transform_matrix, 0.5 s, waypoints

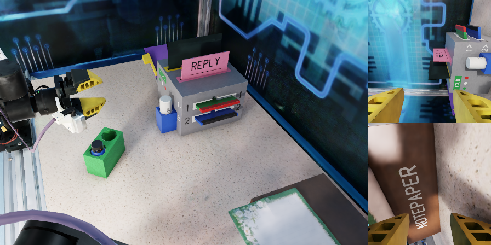R 370 -421 44, 95 11 -30, -31 10 -95, 40. L 228 92 221, 100 -2 0, 0 -1 -100, 49. Camera 160 -514 658, 32 67 -67, 91 -41 3
right matrix: 0.077 -0.312 0.947 0.370 -0.989 0.096 0.111 -0.421 -0.125 -0.945 -0.301 0.044; gripper: 0.040
left matrix: -0.024 0.003 1.000 0.228 -1.000 -0.007 -0.024 0.092 0.007 -1.000 0.003 0.221; gripper: 0.049

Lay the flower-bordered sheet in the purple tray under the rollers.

right matrix: 0.105 -0.139 0.985 0.385 -0.994 0.004 0.107 -0.426 -0.019 -0.990 -0.138 0.090
left gripper: 0.050
